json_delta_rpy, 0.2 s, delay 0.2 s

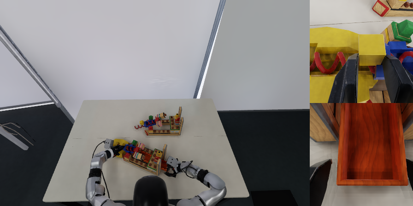R 279 -101 23, 30 64 -71, 90 -43 -1, 73. L 406 194 82, 66 -59 -47, -41 -80 43, 24. Camera -64 -9 1015, 67 -3 -74, -4 -100 0

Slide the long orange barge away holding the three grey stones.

{"right": {"position": {"x": 0.4, "y": -0.7, "z": -0.2}, "rotation": {"roll": -0.1, "pitch": 0.2, "yaw": 0.1}, "grip": 0.48}, "left": {"position": {"x": 0.2, "y": 0.3, "z": 0.1}, "rotation": {"roll": 0.0, "pitch": 0.3, "yaw": -0.2}, "grip": 0.11}}
